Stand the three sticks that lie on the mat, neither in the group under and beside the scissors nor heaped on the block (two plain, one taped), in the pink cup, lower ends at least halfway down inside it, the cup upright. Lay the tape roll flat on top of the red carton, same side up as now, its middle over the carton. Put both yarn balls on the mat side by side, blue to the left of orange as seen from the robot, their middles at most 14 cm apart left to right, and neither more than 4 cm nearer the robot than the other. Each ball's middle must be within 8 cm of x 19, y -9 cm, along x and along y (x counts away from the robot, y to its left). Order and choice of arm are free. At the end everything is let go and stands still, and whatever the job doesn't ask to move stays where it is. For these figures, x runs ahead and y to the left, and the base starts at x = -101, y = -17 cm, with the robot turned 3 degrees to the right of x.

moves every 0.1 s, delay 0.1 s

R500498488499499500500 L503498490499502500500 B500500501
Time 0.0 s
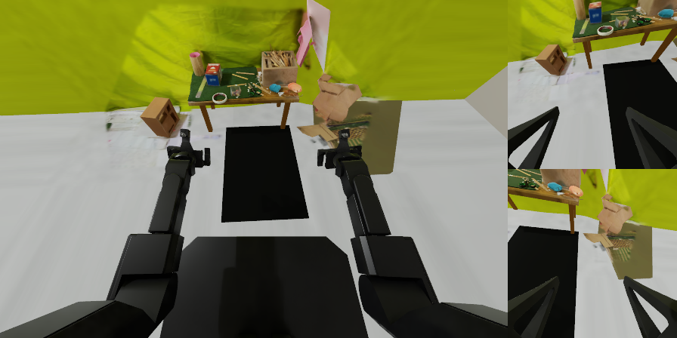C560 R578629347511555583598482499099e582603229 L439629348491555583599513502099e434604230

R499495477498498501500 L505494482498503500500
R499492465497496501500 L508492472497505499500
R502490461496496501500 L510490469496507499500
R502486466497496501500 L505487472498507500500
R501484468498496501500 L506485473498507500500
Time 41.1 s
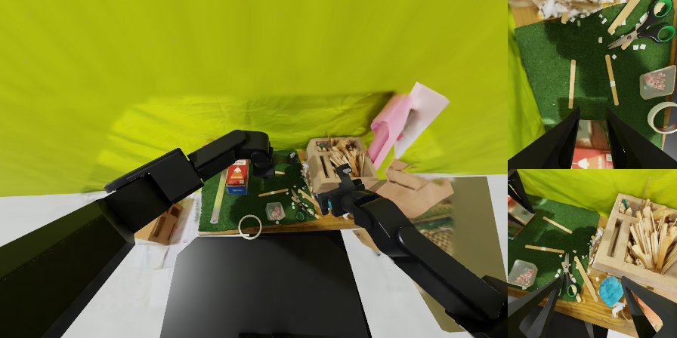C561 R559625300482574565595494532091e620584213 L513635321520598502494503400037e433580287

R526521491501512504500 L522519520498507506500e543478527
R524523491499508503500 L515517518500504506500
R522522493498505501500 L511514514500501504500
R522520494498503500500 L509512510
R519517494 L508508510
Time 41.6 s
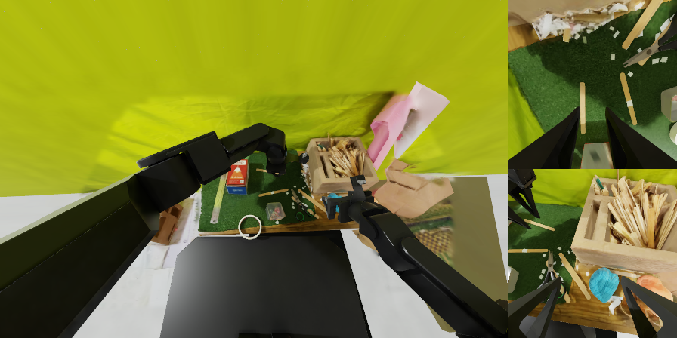C561 R568633299486570570598500519091e619582205 L522644327516599497485500401037e449574296

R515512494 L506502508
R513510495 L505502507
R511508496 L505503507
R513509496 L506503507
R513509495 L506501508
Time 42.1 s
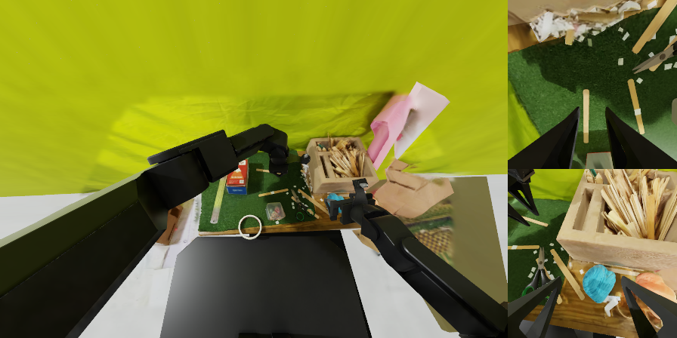C561 R572637298487571570598500519091e620582204 L525647329515599497486499401037e455573297

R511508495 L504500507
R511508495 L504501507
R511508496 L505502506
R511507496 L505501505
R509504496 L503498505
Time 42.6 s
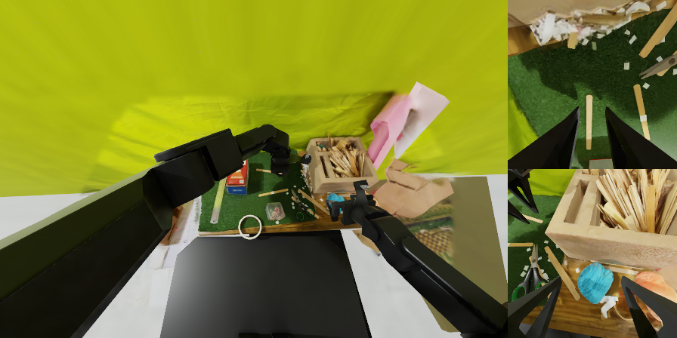C561 R574640298487571569598500519091e620581204 L527649330515599497486499401037e458571297

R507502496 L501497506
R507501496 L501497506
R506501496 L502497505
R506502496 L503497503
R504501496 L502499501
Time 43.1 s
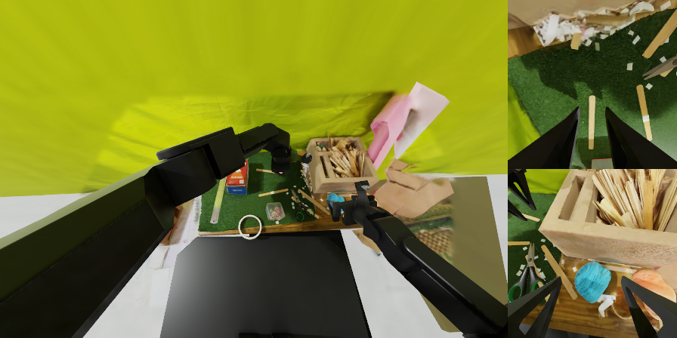C561 R575641298487571569598500518091e621581204 L527649331514599498485500401037e459571298

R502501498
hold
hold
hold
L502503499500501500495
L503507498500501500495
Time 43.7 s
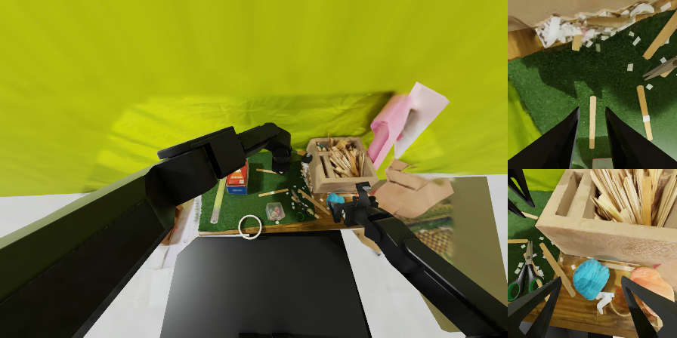C561 R576641297488572569598500518091e621580203 L527649331514599498485500401037e460570298

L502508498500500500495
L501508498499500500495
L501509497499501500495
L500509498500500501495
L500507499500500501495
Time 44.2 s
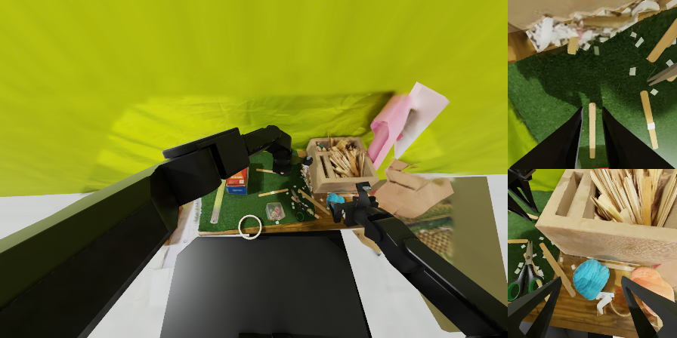C561 R576641297488572569598500518091e621580203 L528652331514599498483500401027e463570298

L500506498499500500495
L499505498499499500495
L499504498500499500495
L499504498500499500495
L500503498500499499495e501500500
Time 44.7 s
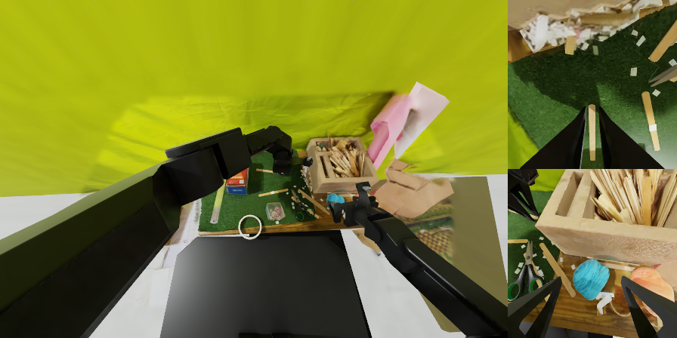C561 R576641297488572569598500518091e621580203 L529653331514599498482500402018e464570298

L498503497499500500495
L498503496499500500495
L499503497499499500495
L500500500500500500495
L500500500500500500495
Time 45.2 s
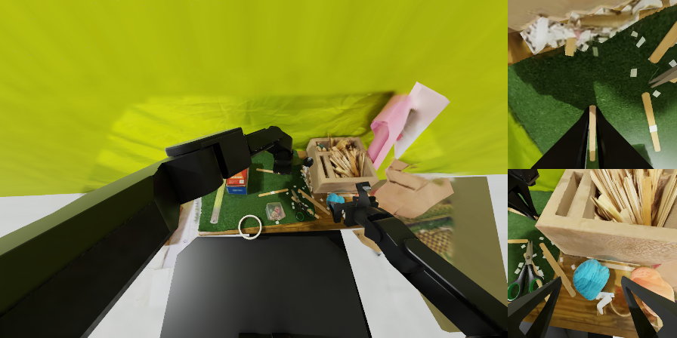C561 R576641297488572569598500518091e621580203 L529653331514599498482501402009e464569298

L498501501500500500495
L499501500500499500495
L499500500500499500507
hold
hold
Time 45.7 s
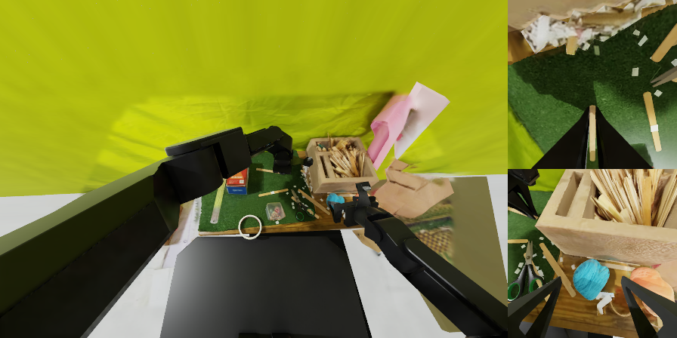C561 R576641297488572569598500518091e621580203 L529653331513599499482501402008e464569299

hold
hold
L501486500500498497500
L501472501501497495500
L499462505504495489500
L495460505505492484500
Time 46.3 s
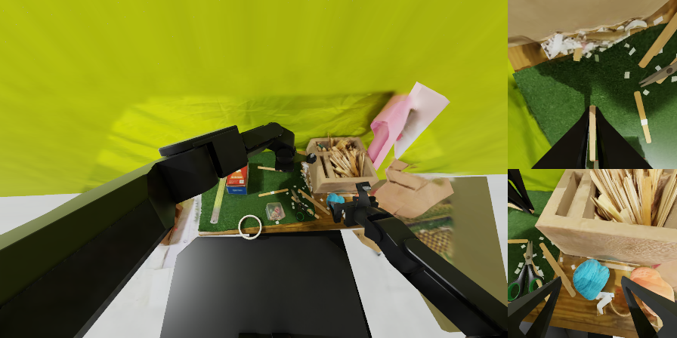C561 R576641297488572569598500518091e621580203 L530645332517599501485503401008e459570298

L494463500505491482500
L494467497505492483500
L493468496505492483500
L491466499506492483500
L485468499506491483500
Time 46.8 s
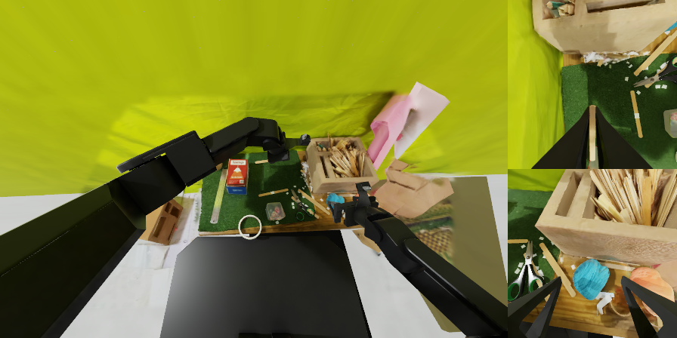C561 R576641297488572569598500518091e621580203 L526628334542589515504515401008e438575293

L483470500505491483500
L480473499505491484500
L478474501506491484500
L476475500506491484500
L472477501506490485500
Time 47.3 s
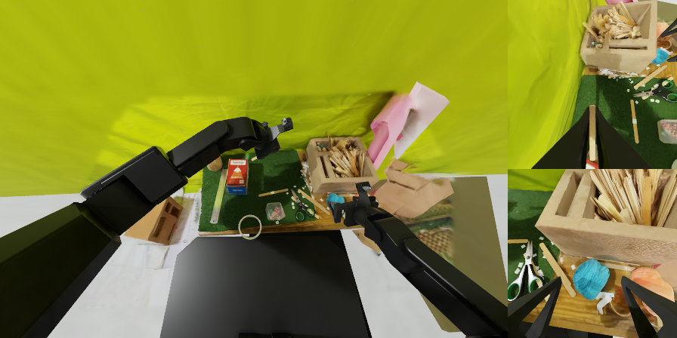C561 R576641297488572569598500518091e621580203 L519613336563571531526519405008e421580281

L471479501506490485500e474513466
L470481501506490485500e477513465
L469483501505490485500
L466485502505490486500
L465486503505489486500
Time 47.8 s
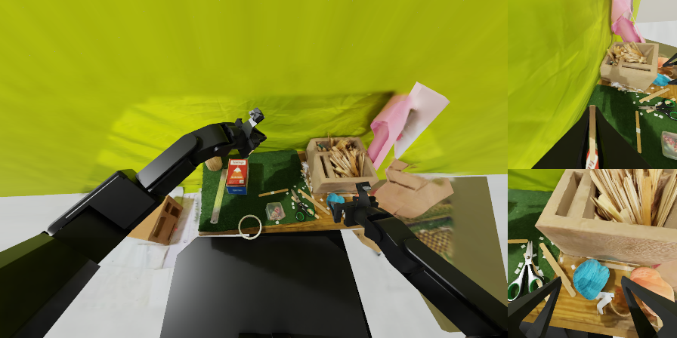C561 R576641297488572569598500518091e621580203 L506602338573547549547517413008e409585266

L465488502505489485500
L465491500505490485500
L464492500504490486500
L462493501504490486500
L462493501505490485500
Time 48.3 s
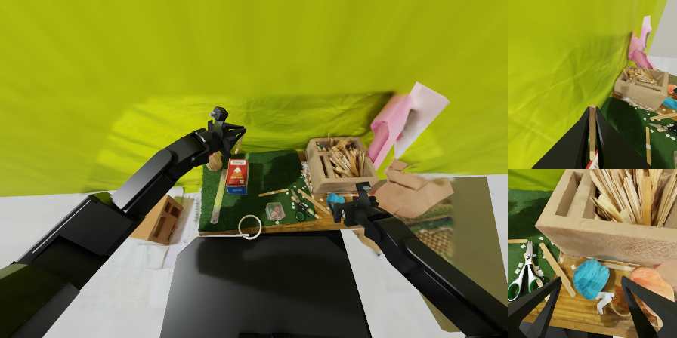C561 R576641297488572569598500518091e621580203 L490595340573520565565509425008e402587252

L460497502503491488500
L458500502502493492500
L458500504502493494500
L461504504500495497500e489495484
L469507502
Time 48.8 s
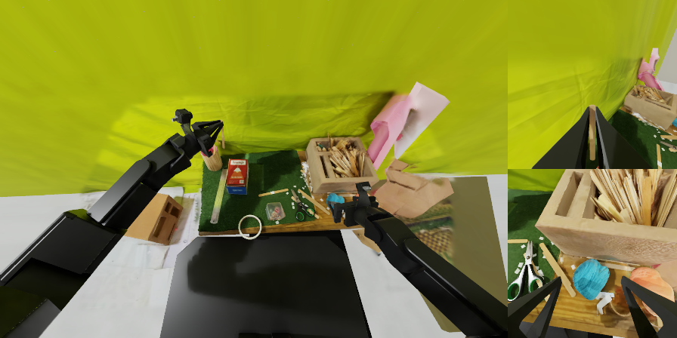C561 R576641297488572569598500518091e621580203 L473590341567501574574501433008e396586242

L473505503498497500500
L476505503
L485505501
L486507501
L486506500
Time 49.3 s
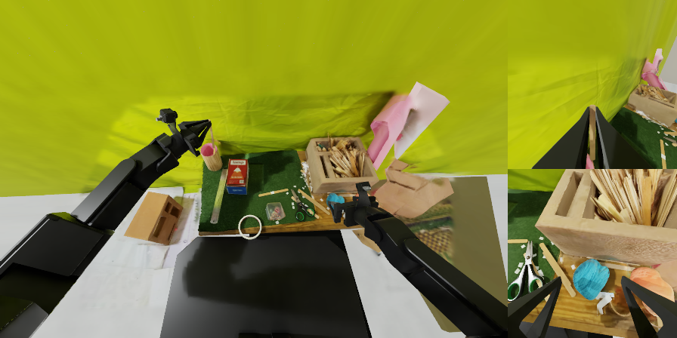C561 R576641297488572569598500518091e621580203 L465590342566501575575500434008e393584240

L484507501
L485506501
L489506501
L488506501
L488507501
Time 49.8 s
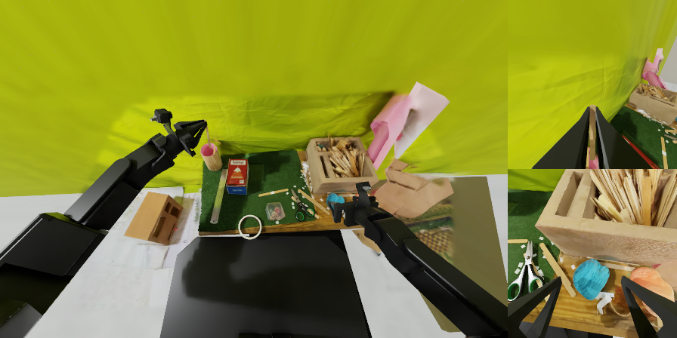C561 R576641297488572569598500518091e621580203 L461590342566501575575500434008e391582239

L488507501
L490506501
L493504500
L494504500
L494504500
L494505500
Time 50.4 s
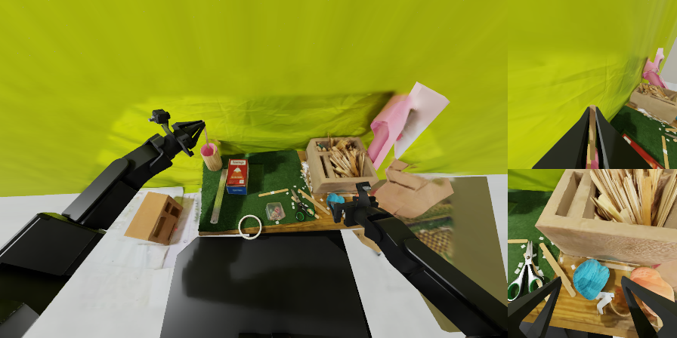C561 R576641297488572569598500518091e621580203 L460591342566501575575500434008e391582239

L495504500
L497503500
hold
hold
hold
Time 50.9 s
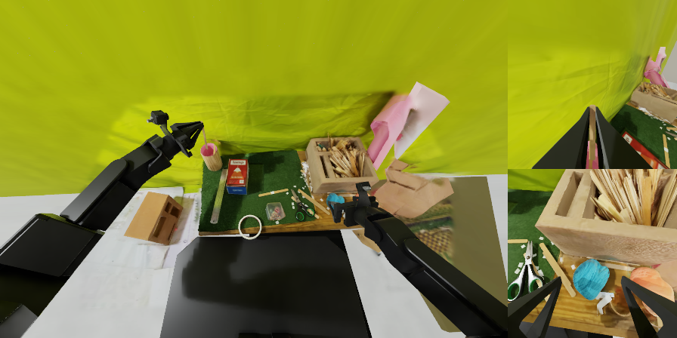C561 R576641297488572569598500518091e621580203 L458592342565502576576500435008e390581239

hold
L501512499
L502524499
L503538499
L503541500
L508539498
L506527498
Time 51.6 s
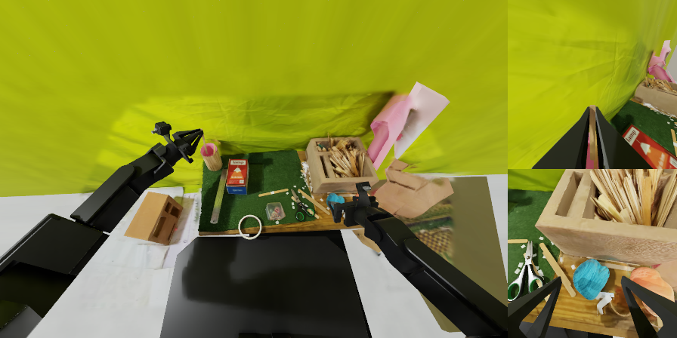C561 R576641297488572569598500518091e621580203 L456602343564501577577501436008e392583239

L505521499
L506519499
L508520499
L509516500
L508512500
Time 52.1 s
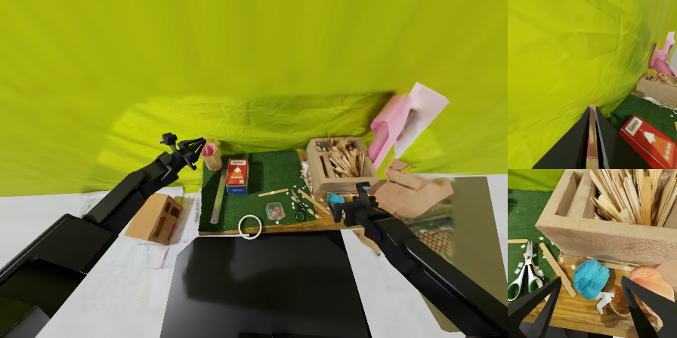C561 R576641297488572569598500518091e621580203 L455611342564502577577500436008e394585239

L508510500
L508508500
L508508501
L509509501
L509506501
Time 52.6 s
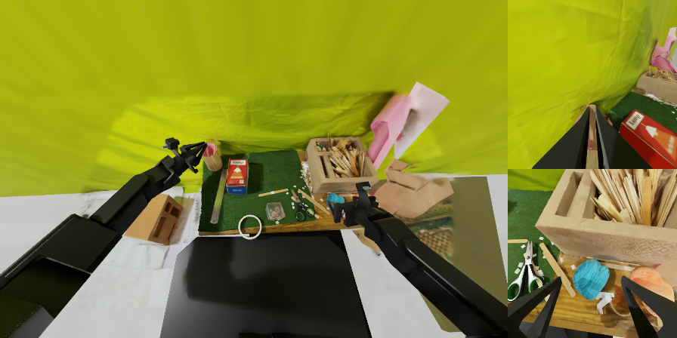C561 R576641297488572569598500518091e621580203 L455616342563503577577500437008e395586239

L509501502
L508498502
L508498502
L507498502
L504499501
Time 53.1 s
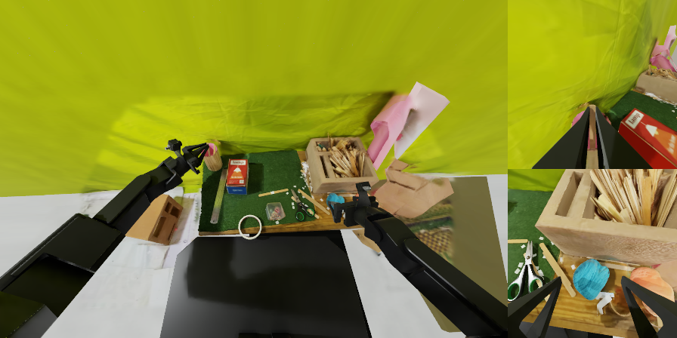C561 R576641297488572569598500518091e621580203 L457617342564503577577500436008e396587240

hold
hold
hold
R500502500 L500500501501500500531
R500503501 L500499501501500500531
R501505501 L511492496498501503520
